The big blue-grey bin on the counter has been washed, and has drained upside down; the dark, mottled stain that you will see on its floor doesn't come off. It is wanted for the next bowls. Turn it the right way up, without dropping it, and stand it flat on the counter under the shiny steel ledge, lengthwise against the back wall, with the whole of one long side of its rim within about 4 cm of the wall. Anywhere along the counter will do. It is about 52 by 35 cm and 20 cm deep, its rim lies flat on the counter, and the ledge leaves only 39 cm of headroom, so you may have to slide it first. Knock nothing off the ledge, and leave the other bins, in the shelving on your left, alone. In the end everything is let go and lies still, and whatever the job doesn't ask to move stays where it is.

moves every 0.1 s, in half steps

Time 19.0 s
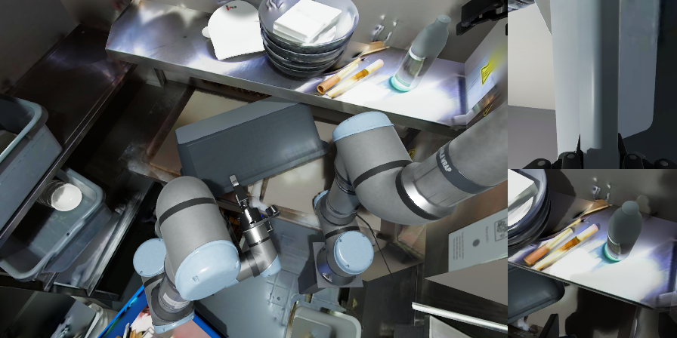C561 R606579369498589546600502500087 L481699358460471587487596526028

L479426567500476498471
L493426560500480500473
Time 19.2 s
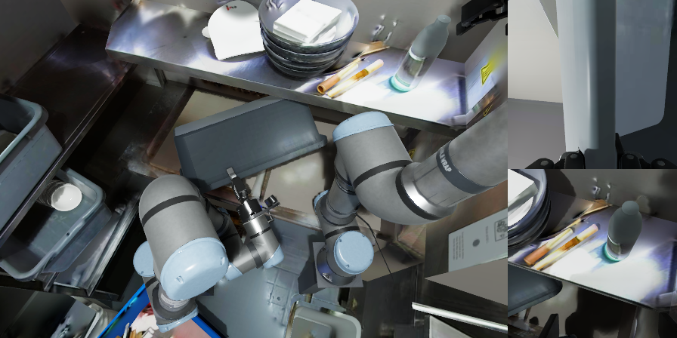C561 R606579369498589546600502500087 L479696361456471585486596526025

L507422553500486500475
L518418552500488500476
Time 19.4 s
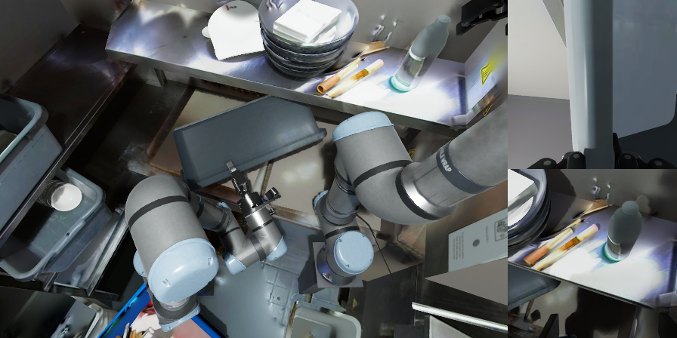C561 R606579369498589546600502500087 L479691365453471583485596525022

L521416555493490496478
L520416559488490491480
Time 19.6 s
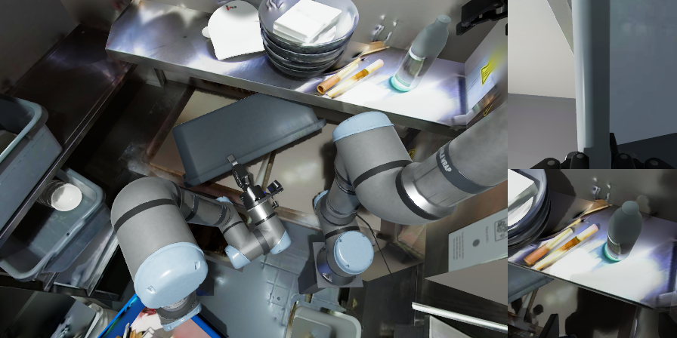C561 R606579369498589546600502500087 L480687368451471582484596525017

L503424571472486480483
L484430580461484474485
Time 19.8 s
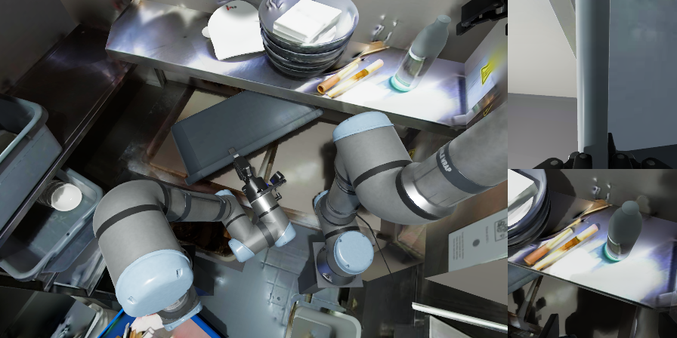C561 R606579369498589546600502500087 L481681373447476582487597520012

L462446583451478465487
L446458583446474459488
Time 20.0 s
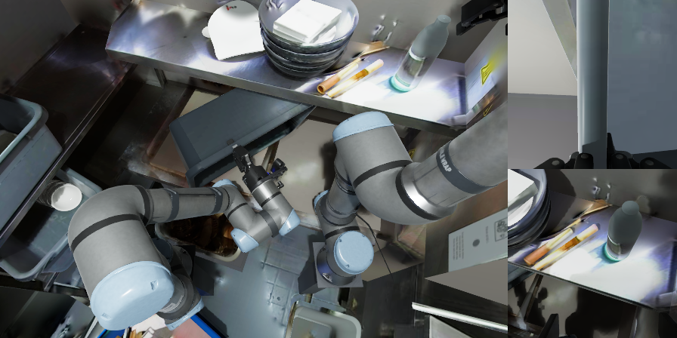C561 R606579369498589546600502500087 L481678377444484581491599513011

L434476574447472458489
L429490567449470458490
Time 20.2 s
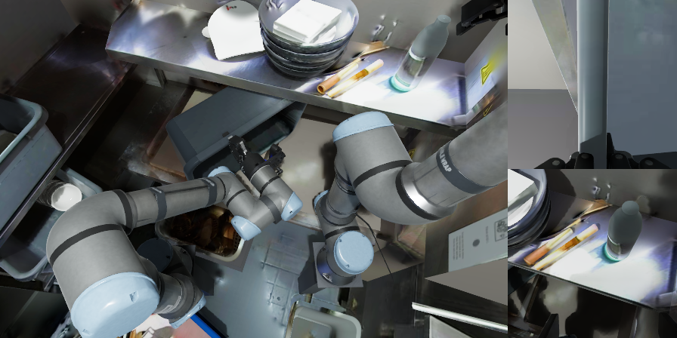C561 R606579369498589546600502500087 L476676383438502578501600498010

L431500553456470462490
L435508543463472466490
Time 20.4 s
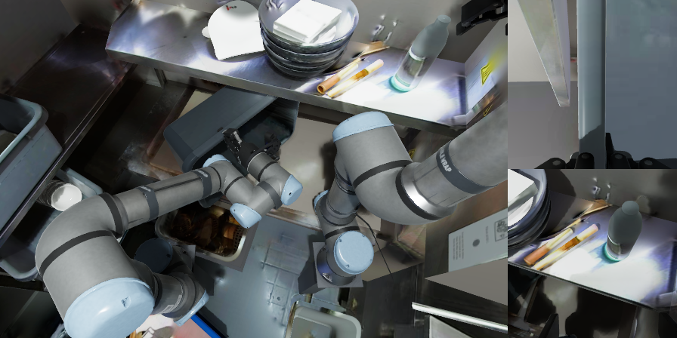C561 R606579369498589546600502500087 L473676386434512574508599490010

L453506529475480475490
L469502517486486484489
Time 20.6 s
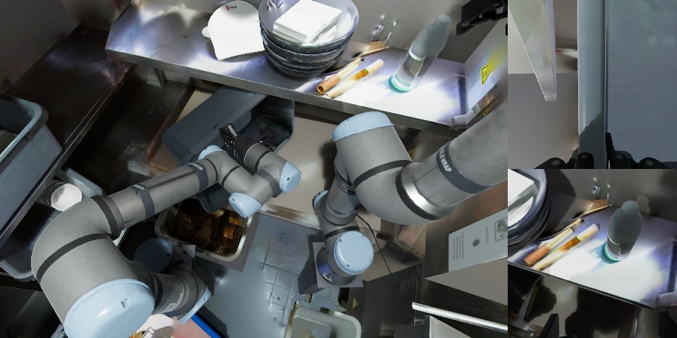C561 R606579369498589546600502500087 L469677389431522569515598484011

L482500508492492490490
L491498504495496495490
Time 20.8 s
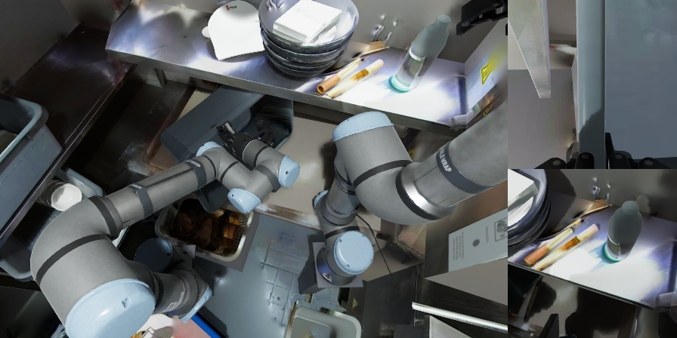C561 R606579369498589546600502500087 L468677390430526567518597482010

L496498501
hold
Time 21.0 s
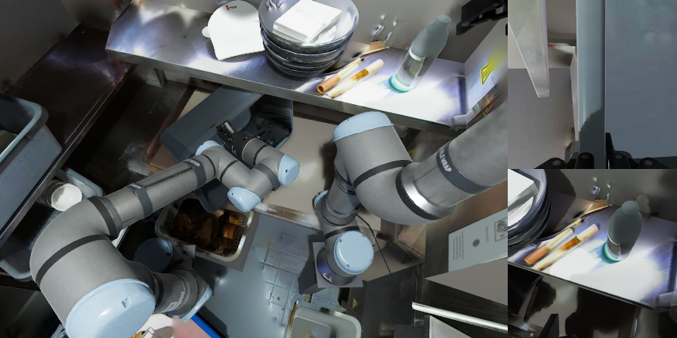C561 R606579369498589546600502500087 L467677390430527566519596481010

hold
hold
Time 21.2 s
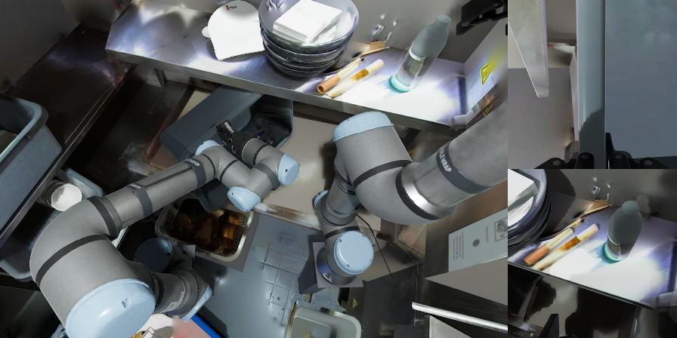C561 R606579369498589546600502500087 L467677390430527566520596481010

hold
L496490507496494493490
L491482518489490487490
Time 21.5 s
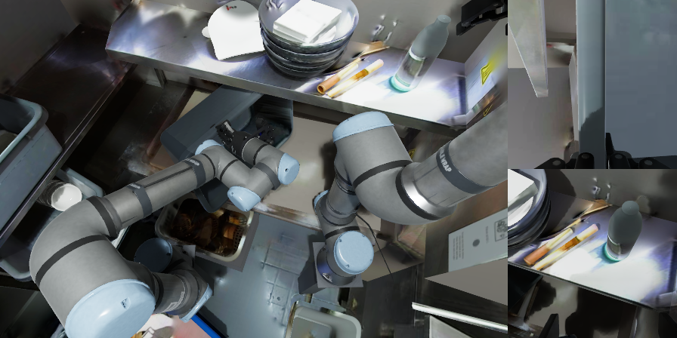C561 R606579369498589546600502500087 L467677390430529565520596480010

L484474531482482475490
L476468539475474467490
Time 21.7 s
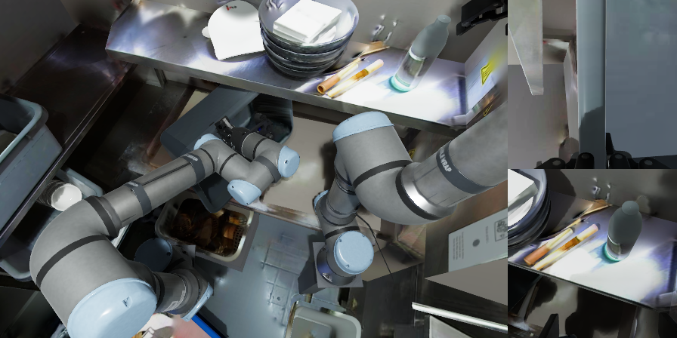C561 R606579369498589546600502500087 L466676392429534562525594477010

L465470539471470460490
L458474535468466455490
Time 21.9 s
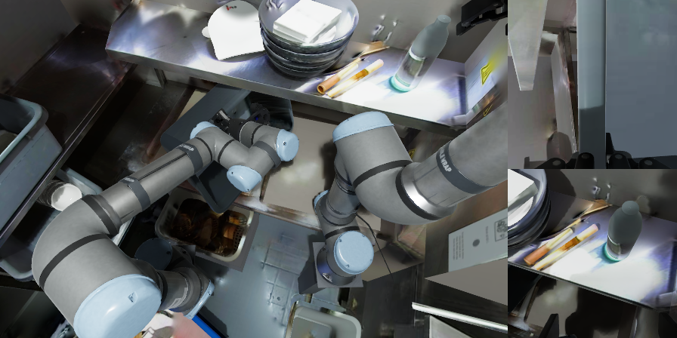C561 R606579369498589546600502500087 L464674394429543555534590473010

L446482525469464451490
L436488517470464449490
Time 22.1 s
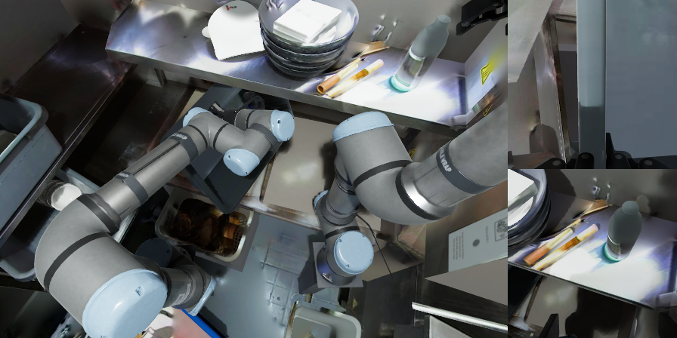C561 R606579369498589546600502500087 L462673396429551549542586471010

L428498508472464447490
L421506503474464448490
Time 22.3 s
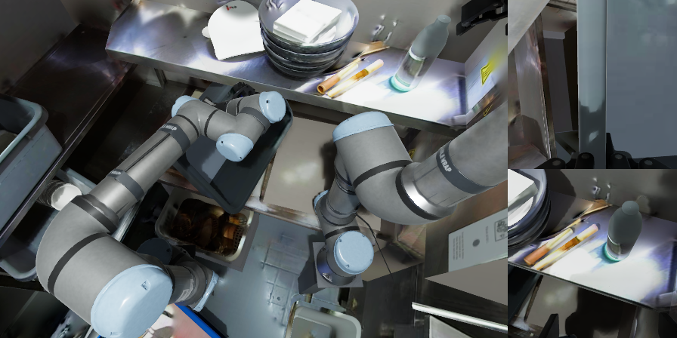C561 R606579369498589546600502500087 L457673397433564538556577469010

L425520495476464447490
L429530488479462445490
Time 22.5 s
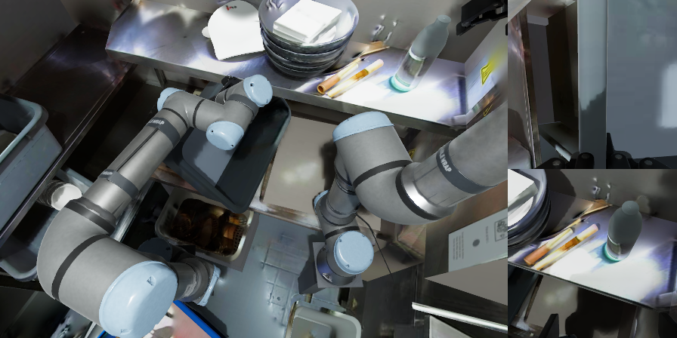C561 R606579369498589546600502500087 L452674397438573529566569470010

L435544473481462446490
L438554459483460446490
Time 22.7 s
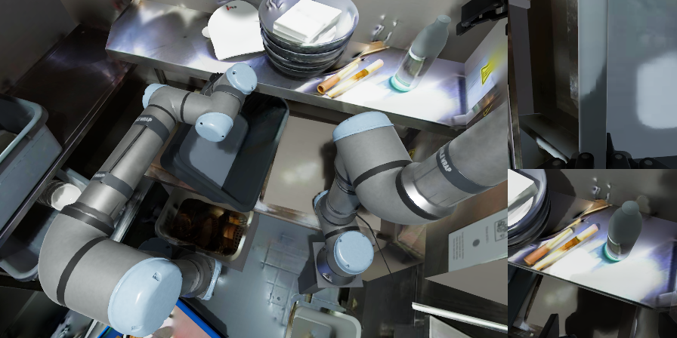C561 R606579369498589546600502500087 L448677395445581521576559473010

L445564447485458445490
L450574438489458446490
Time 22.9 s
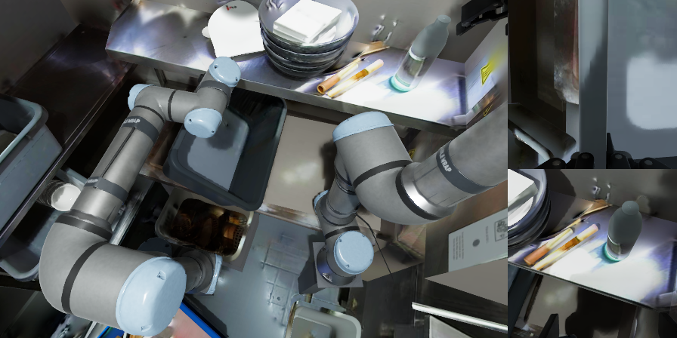C561 R606579369498589546600502500087 L444680392453587513584549478010

L463582435491456446490
L474590433493454447490
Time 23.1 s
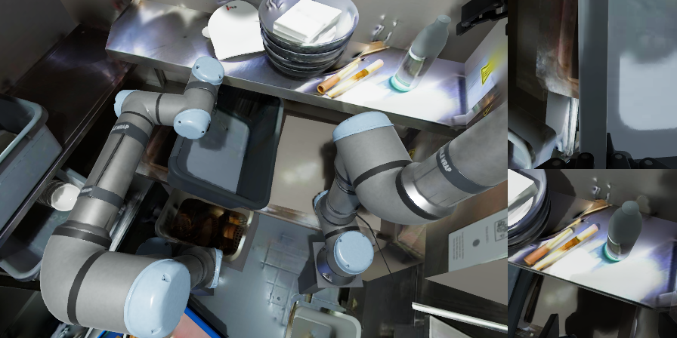C561 R606579369498589546600502500087 L442685388462592507591539485010

L486598434496454450490
L494604436498452450490
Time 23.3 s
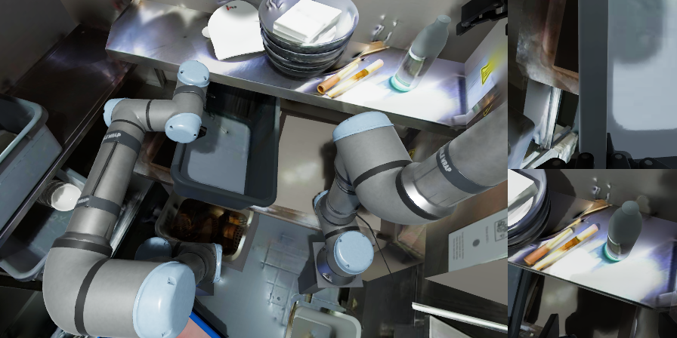C561 R606579369498589546600502500087 L440691384471596503596529493010

L503608441502450451490
L508608446504448453490
